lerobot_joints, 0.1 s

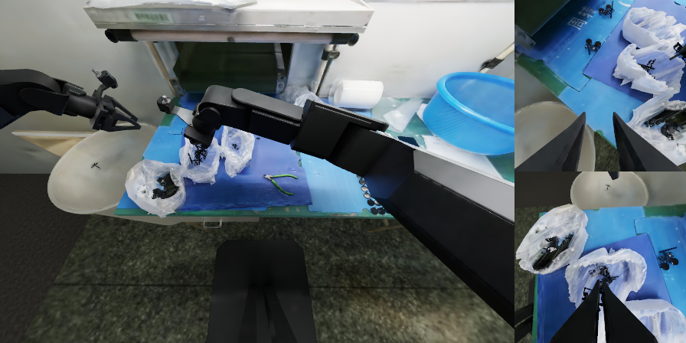R joints -61 -1 74 -80 -58 8 61, 520 214 128, 9 60 -79, 99 -13 2, 4. L joints 62 -67 -67 69 71 -54 -43, 585 410 146, 34 -47 -82, -82 -58 -1, 39. Torso joints 14. Base. Camera 219 23 469, 49 -1 -87, -1 -100 0
{"right_j1.pos": -60.5, "right_j2.pos": -1.3, "right_j3.pos": 74.5, "right_j4.pos": -79.7, "right_j5.pos": -58.1, "right_j6.pos": 8.1, "right_j7.pos": 61.3, "right_grip.pos": 4, "left_j1.pos": 62.1, "left_j2.pos": -67.1, "left_j3.pos": -67.2, "left_j4.pos": 68.5, "left_j5.pos": 71.3, "left_j6.pos": -54.2, "left_j7.pos": -42.9, "left_grip.pos": 39, "t1.pos": 13.6, "forward.pos": 0.0, "left.pos": 0.0, "turn_left.pos": 0.0}

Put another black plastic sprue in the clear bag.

{"right_j1.pos": -61.6, "right_j2.pos": -5.0, "right_j3.pos": 76.1, "right_j4.pos": -73.4, "right_j5.pos": -59.1, "right_j6.pos": 12.8, "right_j7.pos": 59.3, "right_grip.pos": 0, "left_j1.pos": 62.1, "left_j2.pos": -67.1, "left_j3.pos": -67.2, "left_j4.pos": 68.5, "left_j5.pos": 71.3, "left_j6.pos": -54.2, "left_j7.pos": -42.9, "left_grip.pos": 40, "t1.pos": 13.6, "forward.pos": 0.0, "left.pos": 0.0, "turn_left.pos": 0.0}
